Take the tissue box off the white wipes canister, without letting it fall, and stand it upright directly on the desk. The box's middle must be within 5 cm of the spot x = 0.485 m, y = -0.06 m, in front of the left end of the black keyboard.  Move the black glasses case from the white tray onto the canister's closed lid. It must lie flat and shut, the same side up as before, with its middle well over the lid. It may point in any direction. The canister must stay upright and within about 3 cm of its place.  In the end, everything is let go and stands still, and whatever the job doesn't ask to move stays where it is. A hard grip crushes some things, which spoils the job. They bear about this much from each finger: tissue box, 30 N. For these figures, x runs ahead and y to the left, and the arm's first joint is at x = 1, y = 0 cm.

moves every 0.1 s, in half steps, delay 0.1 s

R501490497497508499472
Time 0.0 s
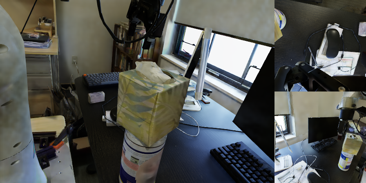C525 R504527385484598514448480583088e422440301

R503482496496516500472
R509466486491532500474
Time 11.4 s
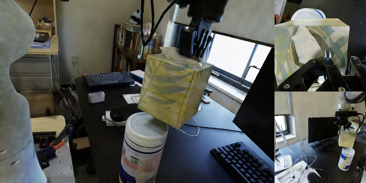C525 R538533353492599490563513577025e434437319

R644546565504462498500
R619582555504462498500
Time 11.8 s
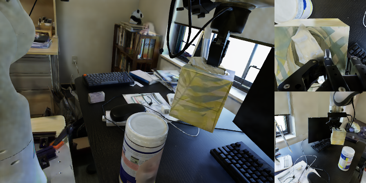C525 R556540360494599491550511586025e454437322

R536634526504462498500
R519636519503462496500
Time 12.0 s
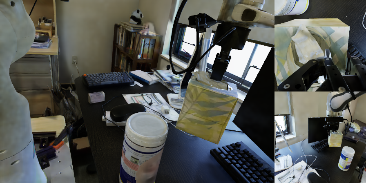C525 R560550362494599491543511590025e462438324

R506636512503462494500
R500632509503462494500
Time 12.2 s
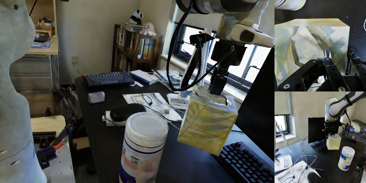C525 R562560363494599492536510593025e468440325

R496630509503464494500
R497614508502466495500
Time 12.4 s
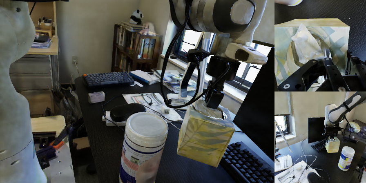C525 R562570363495600492528509595025e473442325

R497602508502470495500
R499580507502474495500
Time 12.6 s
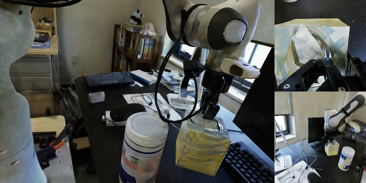C525 R562579363496600492522509597025e478444326

R500564504502480495500
R500546504502484495500
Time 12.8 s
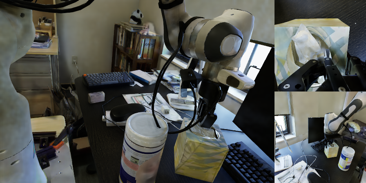C525 R562585363496600492517508598025e482446327

R500536504502488495500
R498530505502490495500
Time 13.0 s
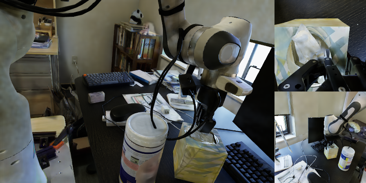C525 R562589363496600493516508598025e484447327

R498530505502492495500
R498528505500492496500
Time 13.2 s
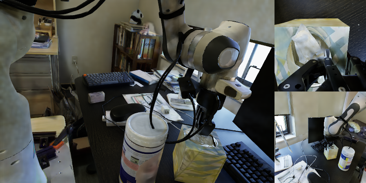C525 R562591363497600493515508599025e486448327

R497524506500492496500
R497518508500492496500
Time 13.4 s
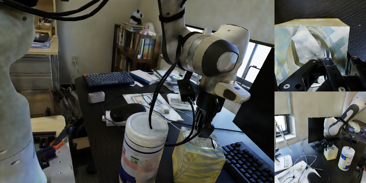C525 R562593363496600493515508599025e487449328

R499512507502494495500
R500510509502494495535
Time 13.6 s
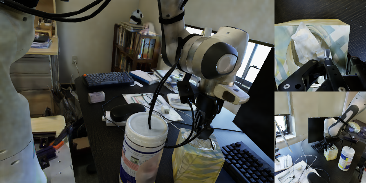C525 R562594363496600493514508599025e488449328

R499508507501494493535
R499506507500494496533
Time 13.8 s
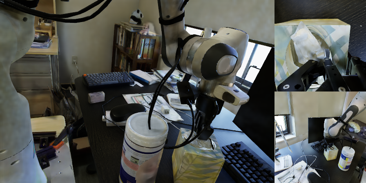C525 R562595363496600493514507599032e488450328

R497506508500494496523
R497504508500494496513
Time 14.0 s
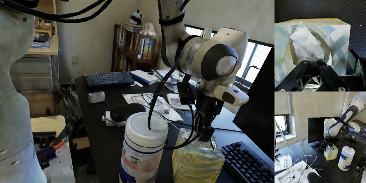C525 R562595363497600493514507599051e488450328

R497504508500494496500
R497504506500494496500
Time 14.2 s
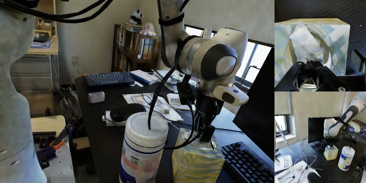C525 R563595363497600493513507599060e488450328

R496502502
R496502497
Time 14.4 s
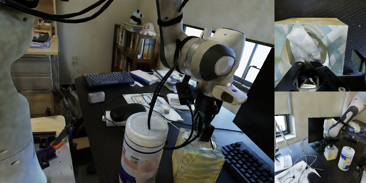C525 R562596364498600493512507599060e488450329

R498500496
R498498496
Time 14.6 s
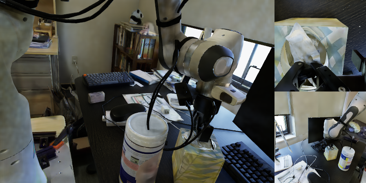C525 R562596364499600493511507599060e488450329

R499496498
R499496498
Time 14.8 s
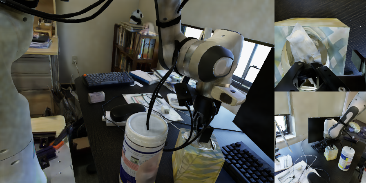C525 R562596364499600493511507599060e488450329

R499496498
R499496498
R499496498
R499496498
R499496498
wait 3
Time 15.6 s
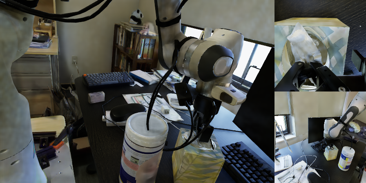C525 R562596364499600493511507599060e488450329

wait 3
R500490500
R500480500
R500458500
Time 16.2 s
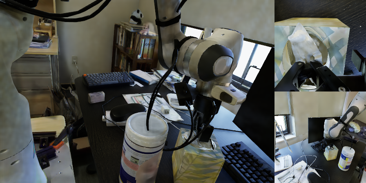C525 R562595364500600493511507599060e487449329

R497440499
R491416500499498503500
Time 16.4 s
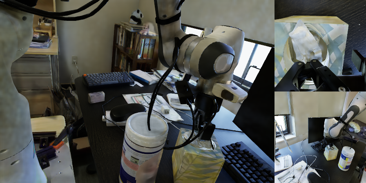C525 R563593364501600493511507599060e486448328

R487398505502494504500
R466384525503486505528
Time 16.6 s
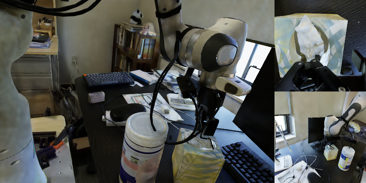C525 R564587363501600492510508599060e482446328

R447376541504480507528
R415398571505476506525
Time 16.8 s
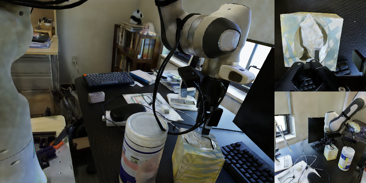C525 R563579365502600492506507600067e477444327

R391422593505474506516
R370460610505472506506
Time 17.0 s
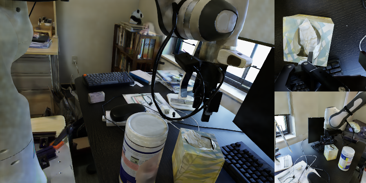C525 R559571369502600493499507600085e470441326

R360484620504470507500
R359500623504470507500
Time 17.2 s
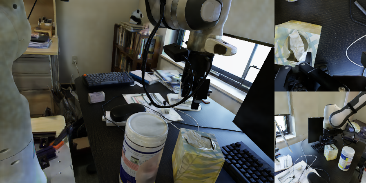C525 R550568378502600494491506599087e464439327

R363504623505470506500
R368504623505472504500
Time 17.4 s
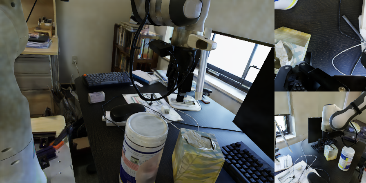C525 R539568387502600495482506598087e460438328

R371502624506472503500
R376510626506474503500
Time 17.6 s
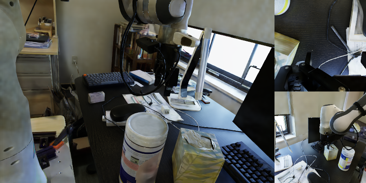C525 R530568396501600495473505596087e457438329

R379520626508476503500
R391548615508478503500
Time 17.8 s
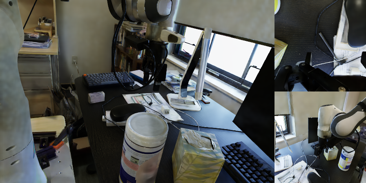C525 R520569404502600495464505593087e456438331

R404576606507478505500
R432600581505482506500
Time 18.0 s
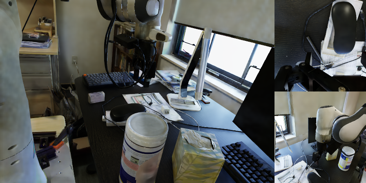C525 R512571412502600497457503590087e456439332

R455614562505484504500
R476608544505488504500
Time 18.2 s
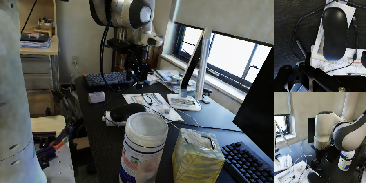C525 R506577416502600498452503588087e460440336

R486598534505490504500
R494574528503496505500
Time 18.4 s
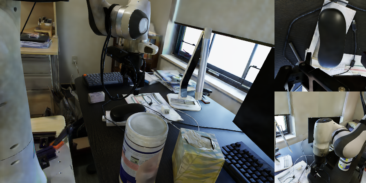C525 R504585418502600499448502585087e465442339

R500554525
R502530526
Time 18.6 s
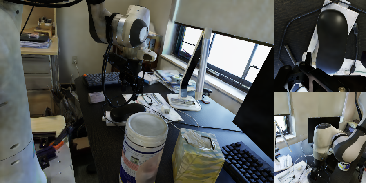C525 R504590418500600499445501584087e469444341

R503516528
R503508528
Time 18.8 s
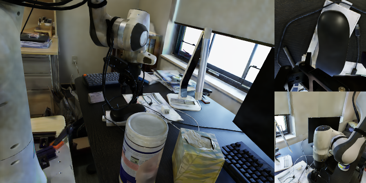C525 R504593418500600499445501584087e471445342

R503504528
R502504526
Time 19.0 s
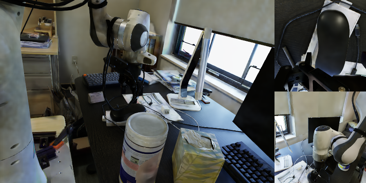C525 R504593418500600499445501584087e471445343

R502506526
R502506521
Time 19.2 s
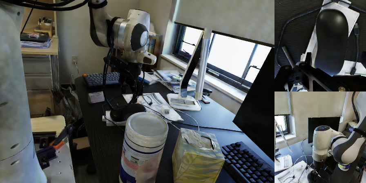C525 R504592419500600499446501584087e471446343

R501508515
R501506506
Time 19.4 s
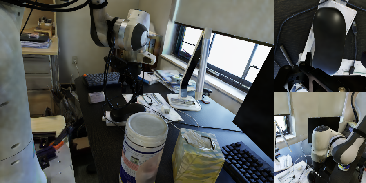C525 R504593421500600500446500584087e472446344

hold
hold
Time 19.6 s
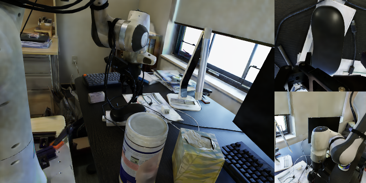C525 R504594422499600500447500585087e473447344

hold
R499496498
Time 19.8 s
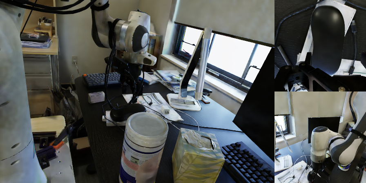C525 R504594422499600500447500585087e473447344

R499496498
R499496498
R499496498
R499496498
R499496498
R499496498
R499496498
R499496498
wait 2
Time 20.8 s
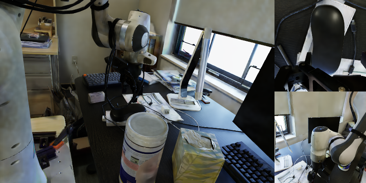C525 R504593422500600500447500585087e473447344

R498500496
R498500496
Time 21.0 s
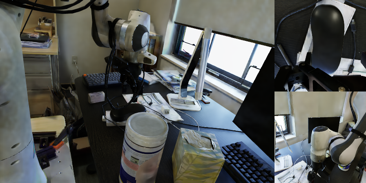C525 R504593422500600500447500585087e473447344

R497502495
R500510496
R502520495500502500500
R507538496500504500500
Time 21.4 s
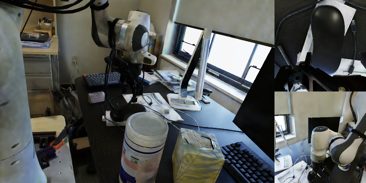C525 R504593422500600500447500585087e473447344

R512556498500508500500
R513570502501508502500
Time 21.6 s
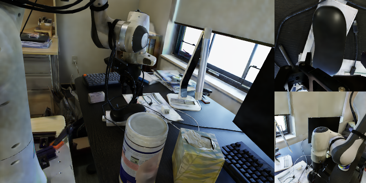C525 R505595421501600499447501585087e473447345

R512576505501508502500
R509560509
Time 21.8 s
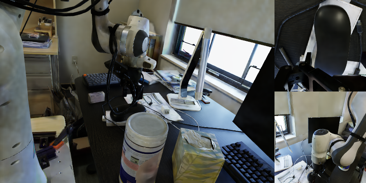C525 R505598420501600499449501586087e475449346

R506554512
R508548516
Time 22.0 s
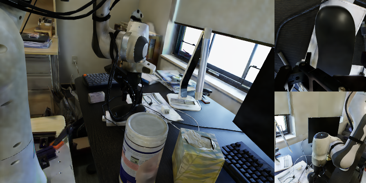C525 R505603419500600499450501586087e478451348

R508540516
R507538514
